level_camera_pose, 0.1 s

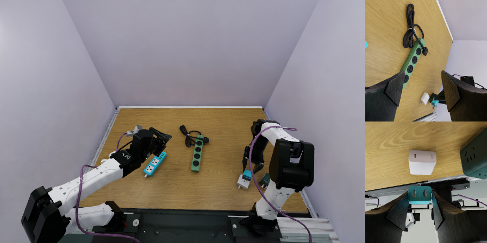R 302 739 334, -14 95 -28, 90 0 -44, 40. L -101 626 443, 29 46 84, 50 -82 28, 64. Camera 828, -2 74 67, 100 3 0
R576685333486595472590500456040 L475657361529546584550418528064

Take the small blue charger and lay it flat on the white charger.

R575684333486595471590500456025
